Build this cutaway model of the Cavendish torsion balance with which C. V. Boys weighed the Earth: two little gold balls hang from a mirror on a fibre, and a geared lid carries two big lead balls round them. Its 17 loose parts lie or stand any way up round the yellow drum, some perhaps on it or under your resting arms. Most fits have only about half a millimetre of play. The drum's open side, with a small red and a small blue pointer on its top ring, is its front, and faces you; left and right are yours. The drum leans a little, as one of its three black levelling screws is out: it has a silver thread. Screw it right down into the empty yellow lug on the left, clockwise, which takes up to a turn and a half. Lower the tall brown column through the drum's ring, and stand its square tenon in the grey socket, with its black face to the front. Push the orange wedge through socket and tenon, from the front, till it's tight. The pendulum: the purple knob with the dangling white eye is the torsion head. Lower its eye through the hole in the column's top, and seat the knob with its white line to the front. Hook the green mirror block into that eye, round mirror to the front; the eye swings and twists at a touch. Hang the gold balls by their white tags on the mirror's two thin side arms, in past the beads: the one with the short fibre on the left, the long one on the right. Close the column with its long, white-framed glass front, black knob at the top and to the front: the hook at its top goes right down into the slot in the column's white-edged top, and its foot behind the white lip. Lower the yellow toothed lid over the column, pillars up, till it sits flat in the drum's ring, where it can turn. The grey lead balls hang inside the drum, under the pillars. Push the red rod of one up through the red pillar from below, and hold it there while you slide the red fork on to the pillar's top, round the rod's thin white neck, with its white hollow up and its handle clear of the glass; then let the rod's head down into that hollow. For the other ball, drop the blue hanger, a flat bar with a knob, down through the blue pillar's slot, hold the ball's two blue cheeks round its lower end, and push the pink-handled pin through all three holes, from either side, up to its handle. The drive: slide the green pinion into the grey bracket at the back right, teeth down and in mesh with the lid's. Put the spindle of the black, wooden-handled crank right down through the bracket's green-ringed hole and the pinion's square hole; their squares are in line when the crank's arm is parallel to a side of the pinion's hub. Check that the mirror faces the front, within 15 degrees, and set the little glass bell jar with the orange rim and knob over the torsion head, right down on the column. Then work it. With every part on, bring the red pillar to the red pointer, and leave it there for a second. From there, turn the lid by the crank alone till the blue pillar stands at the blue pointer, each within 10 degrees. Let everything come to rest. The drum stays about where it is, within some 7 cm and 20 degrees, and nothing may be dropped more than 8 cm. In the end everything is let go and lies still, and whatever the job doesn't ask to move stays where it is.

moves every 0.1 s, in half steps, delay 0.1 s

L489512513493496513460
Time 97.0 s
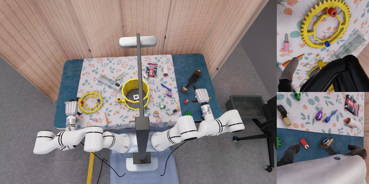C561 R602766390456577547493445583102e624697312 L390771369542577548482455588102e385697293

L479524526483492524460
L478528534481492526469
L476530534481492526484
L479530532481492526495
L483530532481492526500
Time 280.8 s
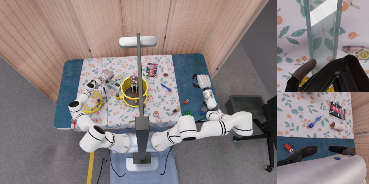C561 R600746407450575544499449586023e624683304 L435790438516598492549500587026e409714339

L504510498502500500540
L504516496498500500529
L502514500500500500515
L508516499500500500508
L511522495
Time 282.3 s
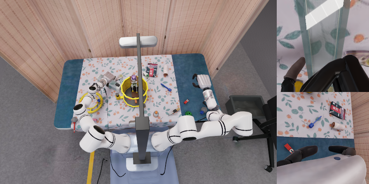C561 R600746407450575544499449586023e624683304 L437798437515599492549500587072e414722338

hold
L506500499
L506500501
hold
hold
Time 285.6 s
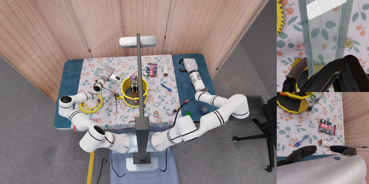C561 R573727426445575537496454589029e618671322 L440767434510599509537488592062e402694338

R476498501498498502500 L494476499506494505500
R482496502 L496480500504494502500
R486498503498498502500 L494482499504494502500
R484500502 L494482499504496502500
R486500503 L494484499504496502500
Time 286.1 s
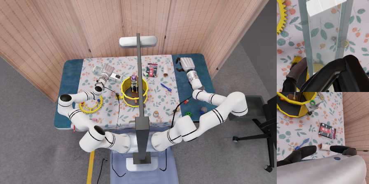C561 R568726427444575535495455589029e617670324 L440762434508599512534486593062e403691339

R486498503498500504500 L494484501504494502500
R490500501 L494488499
R494500499 L494494501
L492496501
L494498501
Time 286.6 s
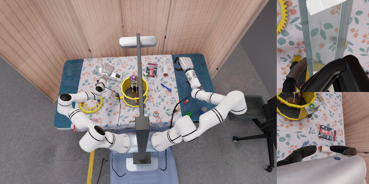C561 R566726427443574534496456590029e616670326 L440760433507599513532485593062e403690339

L494498501
L494498501
L494498501
L494498501
L494498501
L496498502
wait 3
R470500501498500504500 L499470494506492503500
R441498504493498507500 L499440486510484505500
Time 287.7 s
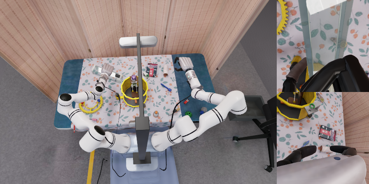C561 R565726427443575534497456590029e615669327 L440758433505599515530484594062e404688339

R423494502493496509500 L503428486512482505500
R451496503495498506500 L501454492508488503500
R450498499495498508500 L503458486506486505500
R440500498493498509500 L506446477503480508500
R424498496493496511500 L513434475505480507500
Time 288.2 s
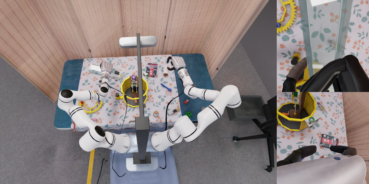C561 R551725428438573529498461592029e611669334 L440745429498598521518480596062e407682342

R452498499495498508500 L508456485506486503500
R450500497495498508500 L507466475501486506500
R440502494493500507500 L510462459497482508500
R425500490491496509500 L521454456497480508500
R450500495495498508500 L511470473499486506500
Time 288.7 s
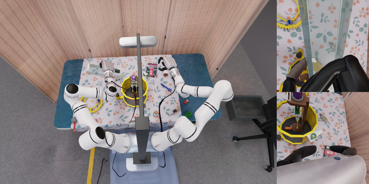C561 R533726426431569522498468595029e604670343 L442732420486597521502479598062e418675348

R452498495495498508500 L518478466495488506500
R441500492493498509500 L518476446491484509500
R425496488493496511500 L528468441491484509500
R452496495495498508500 L516480461493488505500
R452496495497498508500 L507494487
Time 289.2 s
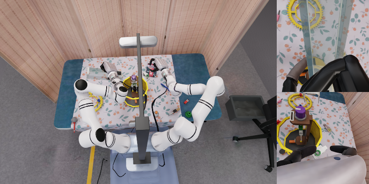C561 R519726423426565517498473596029e597671350 L446725410478597513491484598062e429671352

R441498492495498510500
R423498484493494511500e457502528
R452496493495496508500e470496517
R457498491495498506500 Le506488497
R443498488493498509500 Le506486497
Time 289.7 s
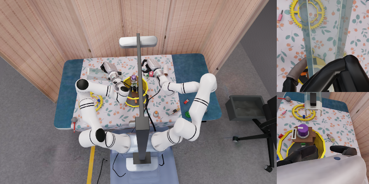C561 R506726421422561512497478597029e589672355 L446726409478597513489485598062e431670352

R425494482493494511500
R453494491497496508500 L504502502
R453494489497496510500 L504500502
R441492488495496512500
R432490481495494512500
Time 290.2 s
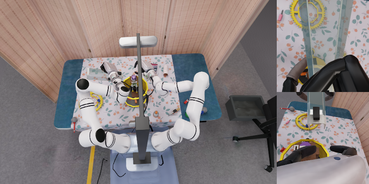C561 R491725417417555505494482598029e581674359 L446725409477597513489485598062e432669351

R453492489497496508500
R463492492497496508500
R463492492497498508500
R463492488497496508500
R471492493497498506500
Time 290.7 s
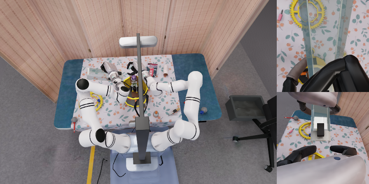C561 R480724414413550500491484598029e575676362 L446725409478597513490485598062e432668351

R478494496499498506500
R480494496 Le506488497
R484496498498498504500 Le506488497
R486494499
R486494497
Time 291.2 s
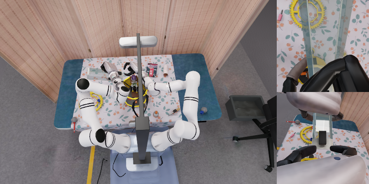C561 R476723413412548498490485598029e573677363 L446725409478597513490485598062e432667351

R484494496500498504500
R490496499
R494496501
R498498502
hold
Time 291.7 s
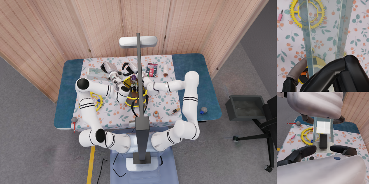C561 R474722412412547497489485598029e571678363 L446725409478597513490485598062e432667351

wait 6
R486504501
R474510501
R472512499
R480512500
R484508500
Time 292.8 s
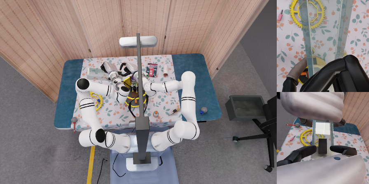C561 R469724412411546497489485598029e567679364 L446725409478597513490485598062e432667351

R490506499500502498500
R492506499
R490508501
R488510501
R488510499
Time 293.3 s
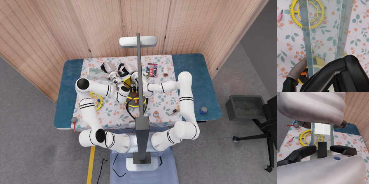C561 R466725412411546498490485598029e563681364 L446725409478597513490485598062e432667351

R492506499
hold
hold
hold
hold
R502502500500500498467
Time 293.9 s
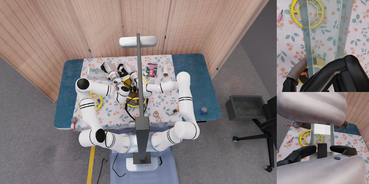C561 R465726412411546498490485598029e562681364 L446725409478597513490485598062e432667351

R502502500500500498467
R502500500502500500486
R502500500502500500486
R502500500500500500486
hold
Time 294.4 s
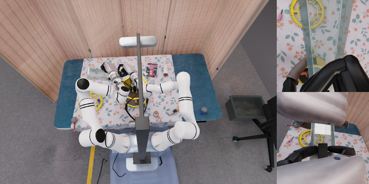C561 R465726412411546498490485598019e562681364 L446725409478597513490485598062e432667351

hold
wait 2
L500502500500500500523
L500502500500500500523
L498500500500500500510
hold
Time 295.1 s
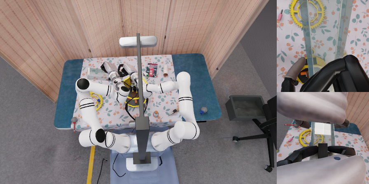C561 R465726412412547498490485598019e562681364 L446725409478597513490485598072e432666351

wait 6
R498500500500500500504 L506478497
L513454493
L505440513508502499500
L489442533512502497500
L489460529508502497500
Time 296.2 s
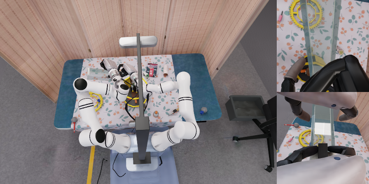C561 R465726412412547498490485598019e562681364 L446715412478596517491481598072e430662348

L481466530513504495500
L472462539517506496500
L463456544517504496500
L479476526508502497500
R508478497503492486500 L463466524517508496500
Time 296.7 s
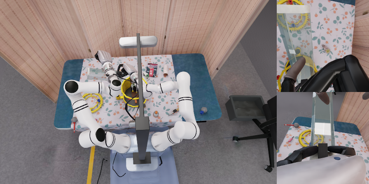C561 R465726412412547498490485598019e563678364 L440706420482594528493470595072e420659341

R515454495509482473500 L444448536527516493500
R515438495510480477500 L425448524527514493500
R513446493508482481500 L433462505523516492500
R511462495506486484500 L448476499517512496500
R511464495507486487500 L445490486515514495500
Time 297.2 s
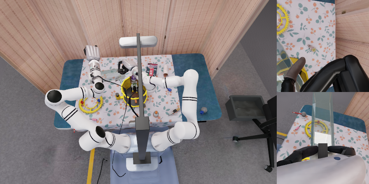C561 R468715410424565489472483594019e568665359 L424695424493587550502450587072e405657325

R517468494510482483500 L444500474517520492500
R515468493510484485500 L439504472512514497500
R515470493507486489500 L451520469506512497500
R515474492509484489500 L458532461505512492500
R517472492509482487500 L452542457503510492500
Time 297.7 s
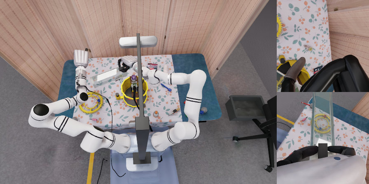C561 R472708408436575485455480587019e573656353 L412698417509580559509441580072e395659308

R519476492509482487500 L460546458503508492500
R517474492511482491500 L464554460499504492500
R517478490511482491500 L466556460497504492500e485524468
R513488495505490494500 L478534476
R513488495507490495500 L480536478496500496500
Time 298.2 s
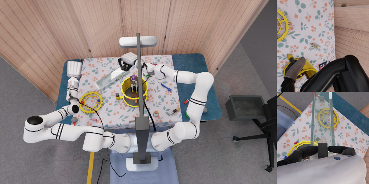C561 R475703406446582482441478577019e577650347 L404709407517580558509440580072e390665297

R517486490511484491500 L479546472497500488500
R520484486511482491500 L468562462495498487500
R511490493506490497500 L482536478499500494500
R511490493506488499500 L482534478499498494500
R515492488511482495500 L479546472497498488500
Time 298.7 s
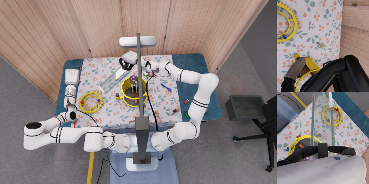C561 R479700403454587483429475566019e580646343 L400720401525579556504441581072e388670292

R519488488513482493500 L471560465495496485500
R515494493509490495500 L484534478497498494500
R513494491508490497500 L484534478497496492500
R517496488513484495500 L479546472497496486500
R518492484515480495500 L471562465496494483500
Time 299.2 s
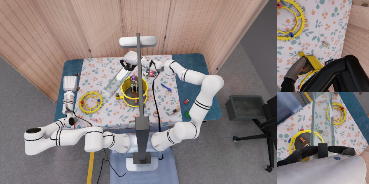C561 R482698401460591487420472553019e583644339 L394732393532578554495445583072e386676287

R511496489508488499500 L484534480499496492500
R511498489508488499500 L486534480497496492500
R516498486514484497500 L481546474497496486500
R518496484516482498500 L473562465496494483500
R509498489508490499500 L484534478497496490500
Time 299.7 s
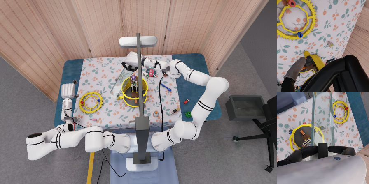C561 R486697398464593493413469538019e589646338 L389745387540575552485449585072e386682284

R513500487512486497500 L495508493
R522500480523476496500
R527502477524474499500
R527504477524474499500
R525506476524476500500
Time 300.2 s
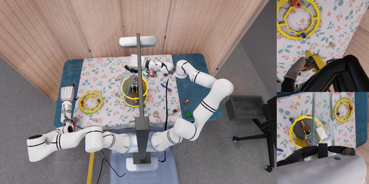C561 R492697394467594505407466515019e596651336 L389746386540575552484449585072e385684283

R524508478526476501500e538536498
R522512478526476501500
R522512478528478501500
R524514478528480503500
R522514478528478503500
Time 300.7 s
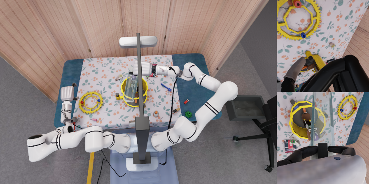C561 R498699390464590524407467486019e604659336 L389746386540575552484449585072e385684283

R522516480528480501500
R522516482530482501500
R522520482530482503500
R522520482530482503500
R522520486530484503500
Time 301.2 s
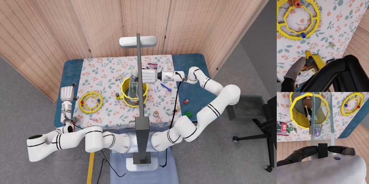C561 R504704386458580543412474461019e610668334 L389746386540575553484449585072e385684283

R522522486532484503500e523548494
R522524486532486503500e523550494
R521522488532486503500
R519520490530488501500
R515518492526492503500
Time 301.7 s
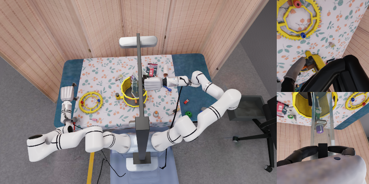C561 R509710383451563559418488444019e615677333 L389746386540575553484449585072e385684283

R511514491520494502500
R507508495510496501500
R506506497508496501500
R506508497512496501500
R509510495514496501500
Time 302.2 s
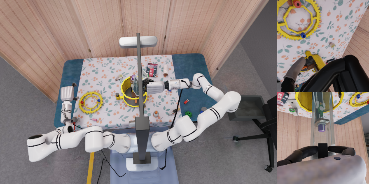C561 R511713382448555565420495440019e616682332 L389746386540575553484449585072e385684283

R509510495514494501500e507528495
R509510495514494501500e507528495
R504504496508498503500
hold
R498498498
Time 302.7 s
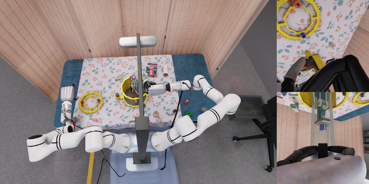C561 R513716382446549568422500438019e617687332 L389746386540575553484449585072e385684283

R498498498
R498498498
R498496498
R498496498
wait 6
R496530504
R489558509498500500500
R493554509
R489550505498506500500
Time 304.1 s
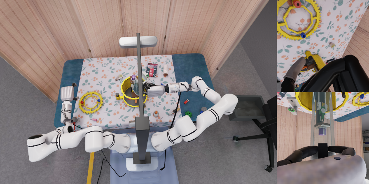C561 R511722383445549568422499438019e617692333 L389746386540575553484449585072e385684283

R482564502498512500500
R486554499496510500500
R480546496496518500500
R470554497496528498500
R479538492494518497500
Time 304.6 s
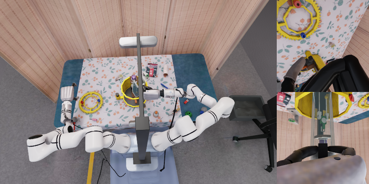C561 R506735383457549576413500450019e616702331 L389746386540575553484449585072e385684283

R479528494494520499500e498544480
R472530497494530499500e494562477
R477518494496522502500
R481518494496518500500
R482522498496520498500
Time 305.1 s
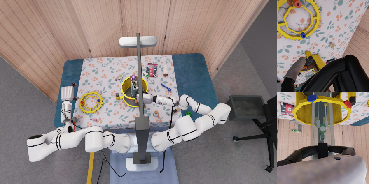C561 R500741383472552581405499468019e615713327 L389746386540575553484449585072e385684283

R481520494496516500500
R483516494496514500500
R488512495496510500500
R490508499494506499500
R491508505490506499500
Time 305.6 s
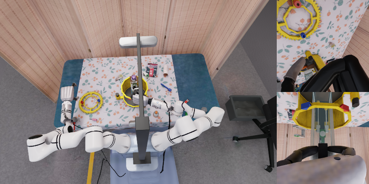C561 R497744383482555581402499479019e611721327 L389746386540575553484449585073e385684283

R489508505486508499500
R489506505488508497500
R492504503492504499500
R496500502
hold
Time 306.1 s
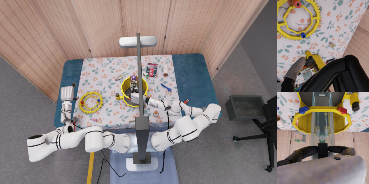C561 R495746384487562577401499484019e608721332 L389746386540575553484449585073e385684283

hold
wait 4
R499500508498502500500
R497498514
R498498524496502498500
R497500530
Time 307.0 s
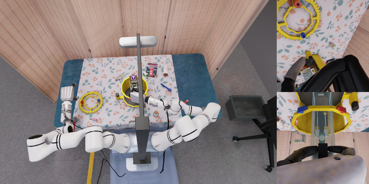C561 R494745386487564575401498484019e607720334 L389746386540575553484449585073e385684283

R498502536
R496500534
R496500534498500500500
R497500530
R498500518
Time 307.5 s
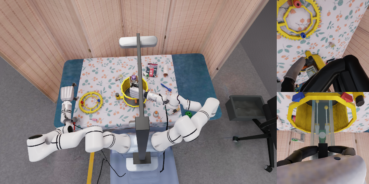C561 R493745394488565575401499485019e606716339 L389746386540575553484449585073e385684283

R499502512
R497502512
R499506508
R500508502498500500500
R500512500
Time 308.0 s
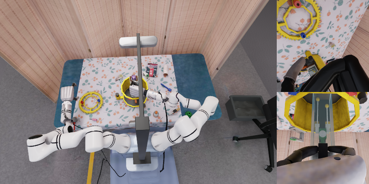C561 R493746397488565575401499485019e605715341 L389746386540575553484449585073e385684283

R500514498
R500514498
R500514498
R500510498
R500508498
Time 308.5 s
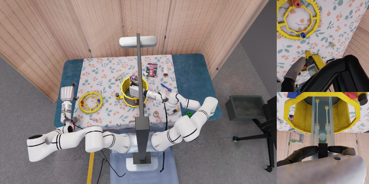C561 R493748397488565575401499485019e604717341 L389746386540575553484449585073e385684283

R500506498
R500504498
R500504498
R500504498
R500504498
R500504498
R500504498
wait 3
R500502498500500500515
R500502498500500500515
R502502500500500500505
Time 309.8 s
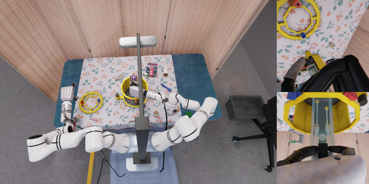C561 R493749396488566574401499485022e604717340 L389746386540575553484449585073e385684283

hold
hold
hold
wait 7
R502484482 L492528501497492492463
R506468462 L484558500492482483463
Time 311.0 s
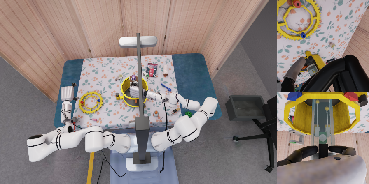C561 R494748396488565575401499485023e605718339 L388747386540574553481450584056e385686283

R501474470 L490548499492486485487
R508472479495506510500 L492548499492486485500
R515460475490514517500 L484562502490482481500
R508466479493508513500 L492548501493486485500
R520476504492512515500 L492548499493486487500
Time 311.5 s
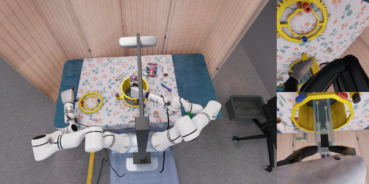C561 R495739389487567573401491490023e608719334 L384761386543572554463460583039e385695285

R536478524488518523500 L486560501492482481500
R524484517490512517500 L488544499493486485500
R535484516490512517500 L494544499492488485500
R552480521488516523500 L488556503490484481500
R542484518490514517500 L492548501493486485500
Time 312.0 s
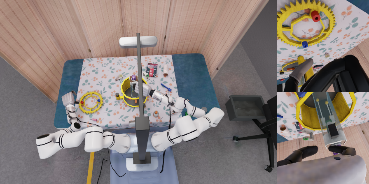C561 R506734395485571569404474506023e611723324 L380774386545570556445472579039e385702288

R545484515490512517500 L494544501493488487500
R557482514488514521500 L488550503494484483500
R557484516490514517500 L490546501493486485500
R557484512490514517500 L494548501492486483500
R563482511488516521500 L490554503492484483500
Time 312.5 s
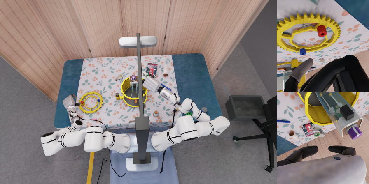C561 R519730398481575564410460520023e614724312 L377785386546567558432484572039e387708292

R555486510490514519500 L492548503493486485500
R555486508490514519500 L494550503492486483500
R564486507486516523500 L490556503492484481500
R554488506488514517500 L494546501493486485500
R554490504490514517500 L502522502497494492500
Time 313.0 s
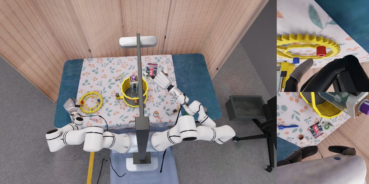C561 R535727401477577559422449537023e616723300 L373798386546565561421498562039e388713297

R562490502486516523500 L504504502
R548494503488512517500
R550496503490514517500
R560496502486518523500
R544500505490514515500
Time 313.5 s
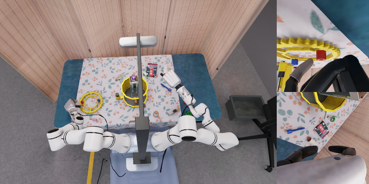C561 R549725401469579553439441553023e616721291 L374799387547564561421499561039e389714298

R543508509491512513500
R557514512488514519500
R561516512488514517500
R557516512488514517500
R563520513488514519500
